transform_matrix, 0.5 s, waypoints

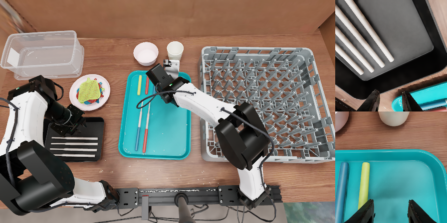R 455 12 85, 63 -9 -77, -10 -99 3, 31. L 252 360 117, -11 -13 -99, 83 -55 -2, 23. Camera 70 35 793, 33 0 -94, -2 -100 -1
right matrix: 0.772 -0.104 0.627 0.455 -0.061 -0.994 -0.091 0.012 0.632 0.032 -0.774 0.085; gripper: 0.031
left matrix: 0.543 0.833 -0.108 0.252 0.823 -0.554 -0.131 0.360 -0.169 -0.018 -0.985 0.117; gripper: 0.023

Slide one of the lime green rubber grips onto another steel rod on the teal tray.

right matrix: 0.754 -0.103 0.648 0.472 -0.070 -0.995 -0.075 0.045 0.653 0.011 -0.758 0.067
left matrix: 0.274 0.959 -0.064 0.241 0.943 -0.281 -0.177 0.410 -0.188 -0.012 -0.982 0.090
